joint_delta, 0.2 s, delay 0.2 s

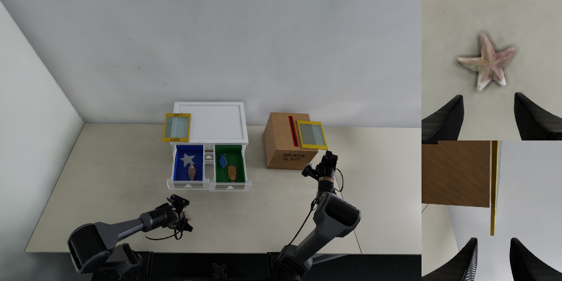R joints -36 106 -41 -18 -58 -82, 418 -522 196, 94 -34 -8, 8 -1 100, 28. L joints -50 80 -31 8 38 -30, 155 141 70, 16 -6 -99, -41 -91 -1, 45. Camera -100 12 1055, 57 -1 -82, 1 -100 2

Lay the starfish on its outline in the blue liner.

R500500500500500500499 L506621537544345439501
